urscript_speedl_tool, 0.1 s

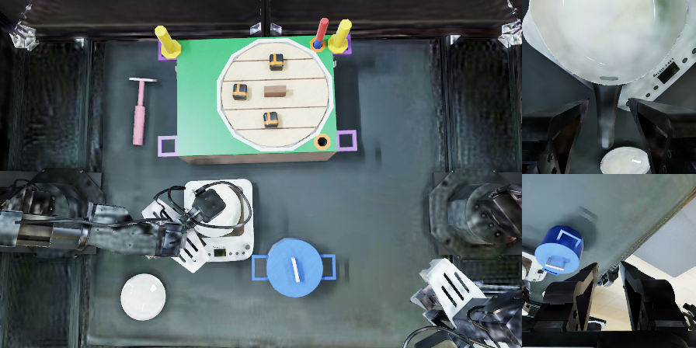R 254 601 -147, -29 94 -19, 57 1 -82, 24. L -173 787 -46, 3 100 -1, 67 -3 -74, 43. Camera 851, -1 99 11, 100 1 0

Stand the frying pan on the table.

speedl(in_tool([0.000, 0.000, 0.000, 0.00, 0.00, 0.00]), a=5) # right
rq_move(152) # right
speedl(in_tool([-0.004, -0.003, -0.012, -0.06, 0.00, 0.01]), a=5) # left
rq_move(72) # left
